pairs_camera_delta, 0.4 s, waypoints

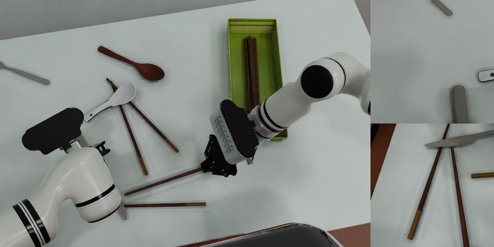R 46 88 787, -48 48 74, -32 -88 36, 6. L -207 63 803, -27 -6 96, 84 -50 20, 15. Camera 781, 0 -38 -92

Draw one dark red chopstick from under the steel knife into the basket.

R: position x=+16 y=-32 z=-57 rotation rx=+0.1 ry=+1.9 rz=+3.4 grip=-6 | L: grip=-15
